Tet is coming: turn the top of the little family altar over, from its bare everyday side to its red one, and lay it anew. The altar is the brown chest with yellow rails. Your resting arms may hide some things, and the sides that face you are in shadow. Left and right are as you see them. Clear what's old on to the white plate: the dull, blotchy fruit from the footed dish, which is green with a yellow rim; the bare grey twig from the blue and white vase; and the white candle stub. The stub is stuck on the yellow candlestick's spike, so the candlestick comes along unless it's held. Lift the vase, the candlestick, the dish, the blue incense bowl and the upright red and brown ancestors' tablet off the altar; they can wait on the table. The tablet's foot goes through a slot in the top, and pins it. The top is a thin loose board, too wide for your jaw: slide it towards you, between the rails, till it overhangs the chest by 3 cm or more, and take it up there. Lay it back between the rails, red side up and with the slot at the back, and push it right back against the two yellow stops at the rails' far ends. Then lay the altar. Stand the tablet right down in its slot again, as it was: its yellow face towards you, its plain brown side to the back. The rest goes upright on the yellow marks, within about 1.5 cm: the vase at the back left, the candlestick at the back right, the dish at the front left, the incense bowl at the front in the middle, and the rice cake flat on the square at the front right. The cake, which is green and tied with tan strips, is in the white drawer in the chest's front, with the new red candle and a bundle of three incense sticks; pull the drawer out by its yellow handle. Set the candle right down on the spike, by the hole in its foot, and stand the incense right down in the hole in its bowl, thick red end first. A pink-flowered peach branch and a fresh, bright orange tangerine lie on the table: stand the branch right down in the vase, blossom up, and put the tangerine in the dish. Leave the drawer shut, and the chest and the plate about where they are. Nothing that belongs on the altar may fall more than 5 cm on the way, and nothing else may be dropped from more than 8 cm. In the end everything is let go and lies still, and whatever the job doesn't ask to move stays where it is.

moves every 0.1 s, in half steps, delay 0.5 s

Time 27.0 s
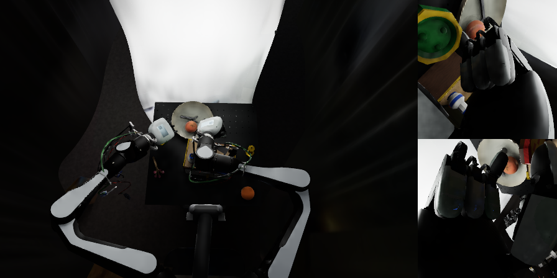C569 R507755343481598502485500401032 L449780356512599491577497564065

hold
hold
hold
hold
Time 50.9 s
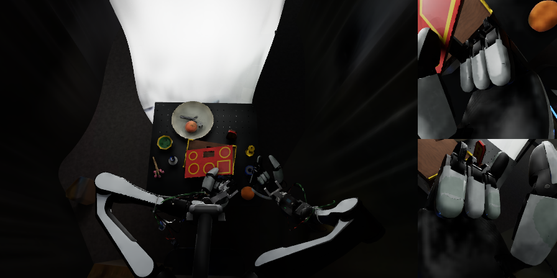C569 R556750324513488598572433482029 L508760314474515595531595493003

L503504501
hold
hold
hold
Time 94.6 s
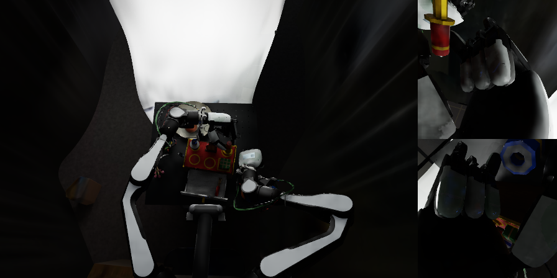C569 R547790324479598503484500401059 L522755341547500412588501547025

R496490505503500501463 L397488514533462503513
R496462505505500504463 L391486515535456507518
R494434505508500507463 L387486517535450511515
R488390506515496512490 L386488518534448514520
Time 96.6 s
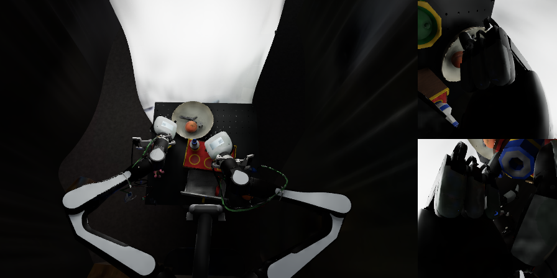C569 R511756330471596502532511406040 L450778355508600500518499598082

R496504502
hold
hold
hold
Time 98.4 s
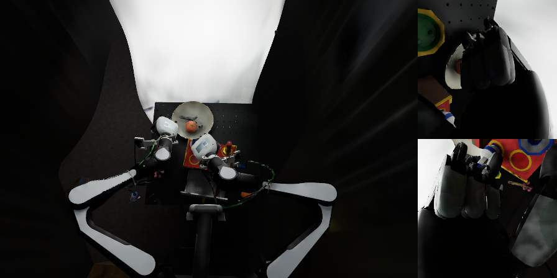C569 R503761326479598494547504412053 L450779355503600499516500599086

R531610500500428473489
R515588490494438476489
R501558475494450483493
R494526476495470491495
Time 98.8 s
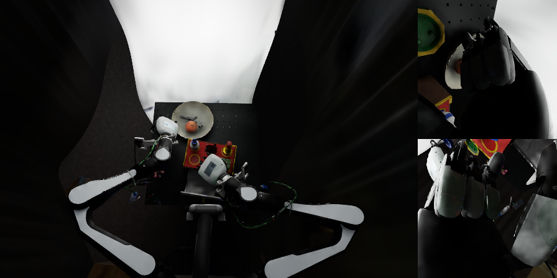C569 R508764312475597495570515430043 L450779355503600499516500599086

R495510489498486496500
hold
hold
hold
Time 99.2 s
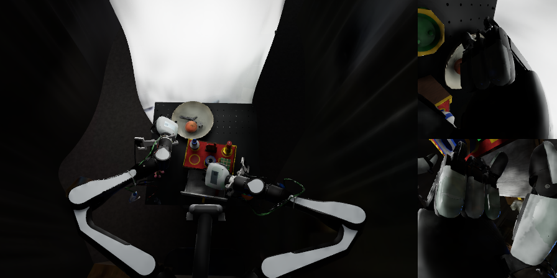C569 R514780311492599489593504464029 L450779356503600499516500599086

hold
R500510487
R499520471496500497500
R499526467492502497500
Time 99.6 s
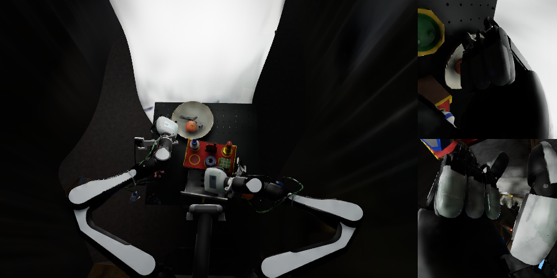C569 R513782309496599487596501474027 L450779356503600499516500599086

R495524473
R496522484
R497522486
R499522489
R498522492
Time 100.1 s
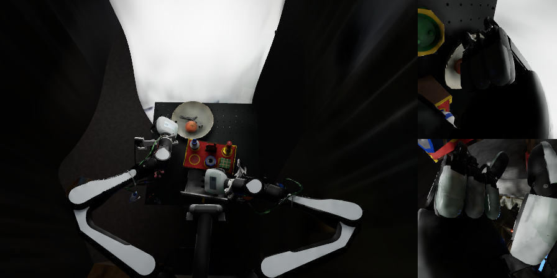C569 R513784307496599487596500473027 L450779356503600499516500599086

R502520495
R501516493
R503516492496504502490
R505516493498504501490
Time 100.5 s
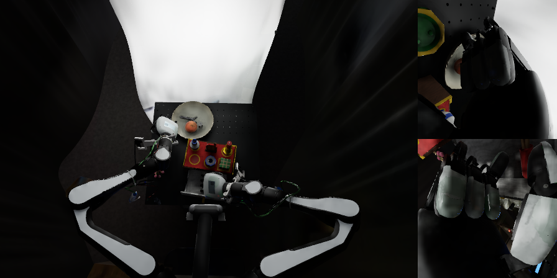C569 R512787305497599487597499475026 L450779356503600499516500599086

R504514491496504502489
R503514492496504502493
R503510492496502502485
R501510488496502500487
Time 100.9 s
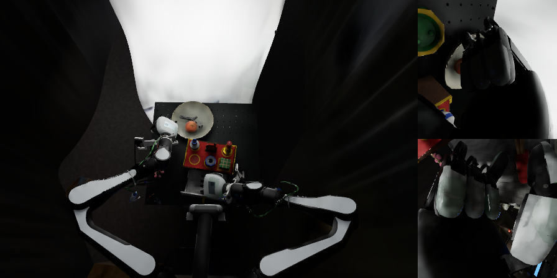C569 R512790305497599487597499474025 L450779356503600499516500599086

R499510489496500500490
R500510487495500498490
R500508487495500498490
R498506487
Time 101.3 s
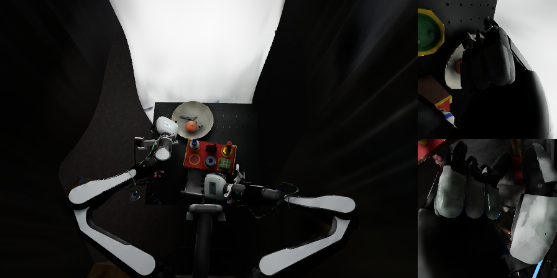C569 R513791306496599489596501474014 L450779356503600499516500599086

R499504489
R499494494497500499490
R498482496
R498474496
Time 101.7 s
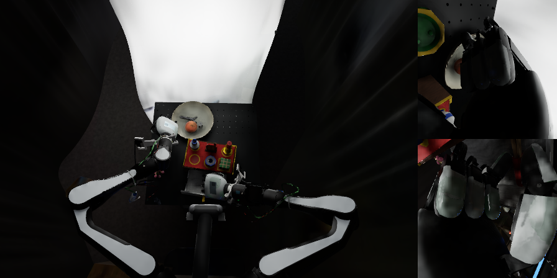C569 R513791306495599489596502473013 L450779356503600499516500599086

R499466503
R502468508
R504470512
R497466486506492499490
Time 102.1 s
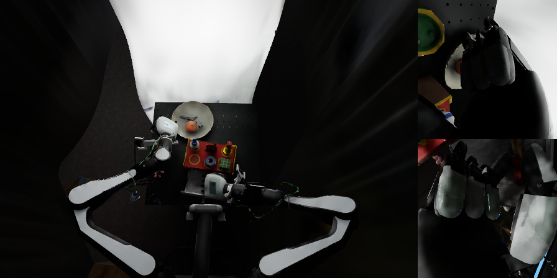C569 R513791305496599487596501472013 L450779356503600499516500599086

R489462461509488500490
R479434446532486497490
R473410438552486496490
R464396442564486494490
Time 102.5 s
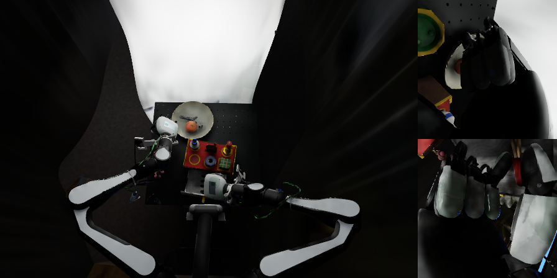C569 R512787304495599485596501471013 L450779356503600499516500599086

R472394472577490492490
R486420512571502489490
R485444532565506487490
R479478560555512485490
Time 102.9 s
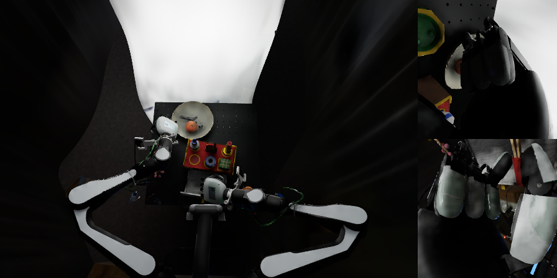C569 R512778300499600501597501477013 L450779356503600499516500599086

R471502575551514485491
R468516588552522483491
R464518592554528479491
R468512579551532481491
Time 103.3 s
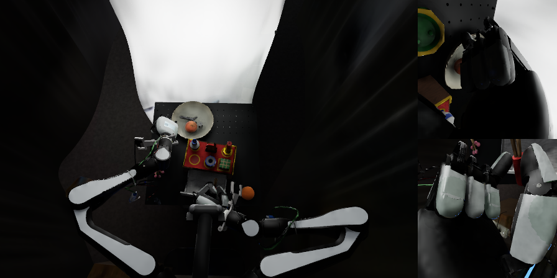C569 R508759299506586551598503483013 L450779356503600499516500599086

R472504568549534482491
R481508534534526487491
R487516509520516495491
R487514493508504498491
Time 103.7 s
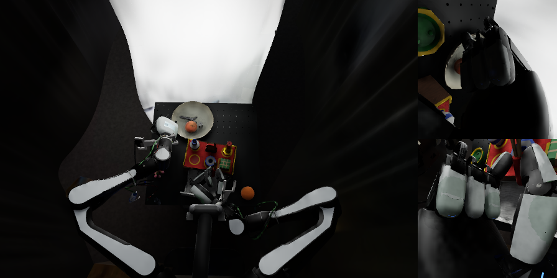C569 R507756317527556579595498469012 L450779356503600499516500599086

R492508493
R496504497
hold
hold
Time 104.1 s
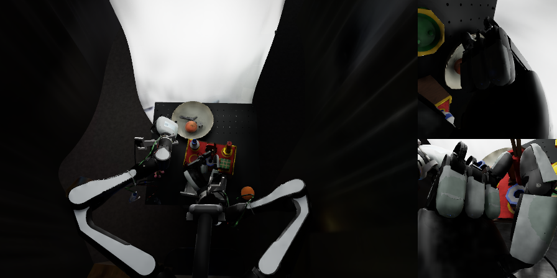C569 R506756329550526583586499449012 L450779356503600499516500599086

hold
hold
R499504498
R496508497
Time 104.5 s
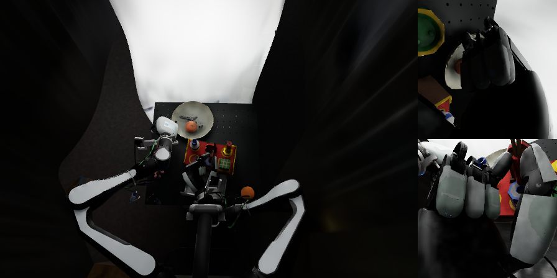C569 R505757329550524583585500448012 L450779356503600499516500599086

R496514497
R497516499
R499514498
R499514498
R500514500
R500512500
R500512500
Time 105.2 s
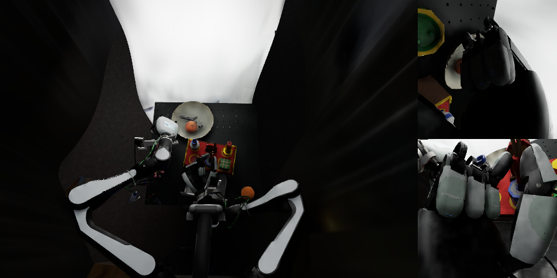C569 R504758328550524583585500448012 L450779356503600499516500599086

R498512501
R498508501
R500504500
hold
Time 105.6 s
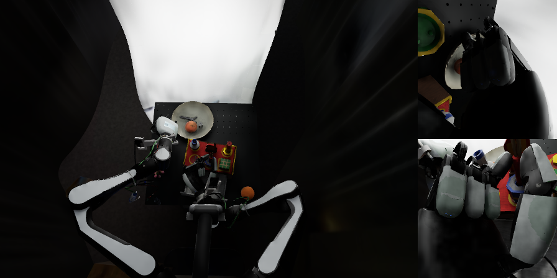C569 R504761328550524583585500448012 L450779356503600499516500599086

hold
hold
R500500500498500501519 L504518498
R500500500498500501519 L507534496498500501500
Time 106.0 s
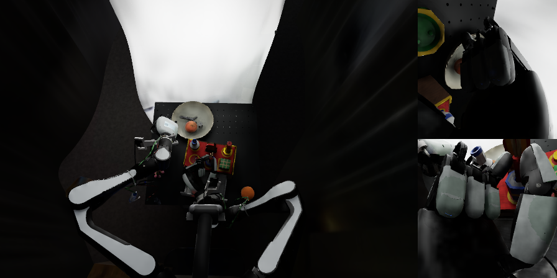C569 R504762328551524583585500448012 L450779356503600499516500599086

R496496497500500500514 L509544495
R493496495499498503509 L513544498
R479474477497496504507 L509536500
R466452459496494506506 L504532498
R477464438481484512496 L502524499501500502500
R499490427463476516500 L502518499
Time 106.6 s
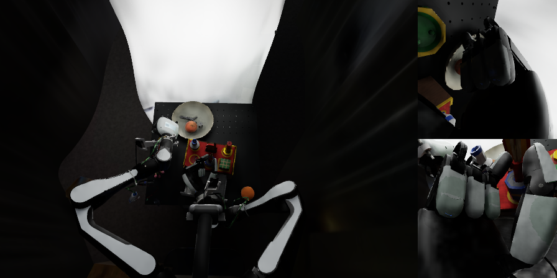C569 R504763328551524583585500448017 L451782356504600500516500599086

R507528416443470520494 L502512499500500500487
R506550414435470522495 L500508500500500500487
R497562410430472522491 L498504501500500500460
R496566408429476520492 L500502500500500500460
